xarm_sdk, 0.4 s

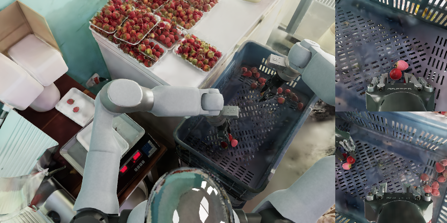R 541 -359 251, 4 20 -98, 96 -27 -2, 43. L 395 -226 148, -10 -40 -91, -98 22 1, 43. Camera -30 22 1277, 44 2 -90, 0 -100 -2
right.set_servo_cartesian([541.4, -358.9, 250.9, -179.1, -11.6, 73.9])
right.set_gripper_position(361)
left.set_servo_cartesian([395.2, -226.2, 148.1, 179.6, -24.2, -102.4])
left.set_gripper_position(361)

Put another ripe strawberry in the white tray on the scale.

right.set_servo_cartesian([541.4, -358.7, 250.8, -179.1, -11.6, 73.9])
right.set_gripper_position(367)
left.set_servo_cartesian([394.7, -230.2, 140.4, 179.8, -24.2, -102.6])
left.set_gripper_position(294)
